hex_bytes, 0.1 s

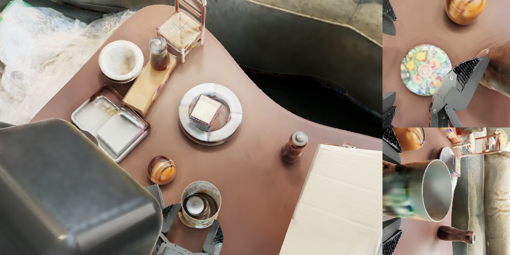R 18 1081 188, 38 33 87, 92 0 -40, 81. L -156 1095 161, 12 99 3, 22 0 -98, 82. Camera 1135, 0 94 34, 100 0 0

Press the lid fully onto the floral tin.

800800800800800800360815825803800800800004
